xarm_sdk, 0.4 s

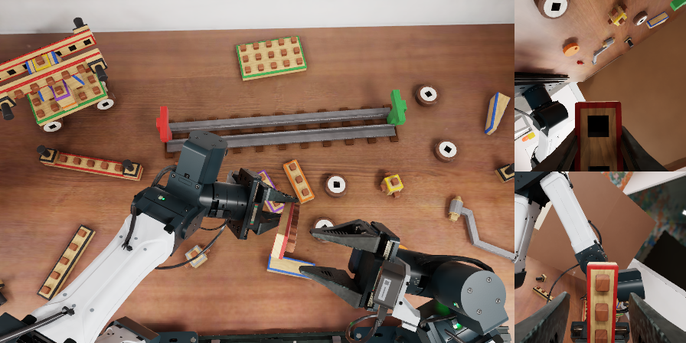R 123 -45 349, 17 96 23, 82 -27 51, 50. L 224 -22 205, -1 -89 -45, 82 -26 51, 31. Camera 31 29 898, 35 0 -94, -3 -100 -1
right.set_servo_cartesian([123.0, -44.7, 349.1, 65.5, -56.0, -169.3])
right.set_gripper_position(447)
left.set_servo_cartesian([223.5, -21.6, 205.5, 131.3, 47.5, 32.2])
left.set_gripper_position(280)

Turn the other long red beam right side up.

right.set_servo_cartesian([123.1, -44.6, 348.8, 65.5, -56.0, -169.3])
right.set_gripper_position(442)
left.set_servo_cartesian([219.0, -20.5, 206.4, 131.3, 48.2, 32.1])
left.set_gripper_position(0)
